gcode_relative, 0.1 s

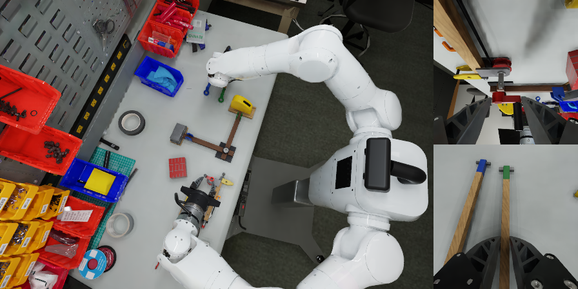R 479 -411 29, -5 -48 -88, -100 9 1, 11. L 460 81 71, -15 -78 -60, 98 -19 1, 40. Camera 406 179 966, 6 -26 -96, -98 -22 0

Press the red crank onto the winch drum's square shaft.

T1 G91 G1 X0.0 Y0.0 Z0.0 A0.0 B0.0 C0.0 S0.0
T2 G91 G1 X0.4 Y1.2 Z0.8 A0.0 B0.1 C0.5 S28.4
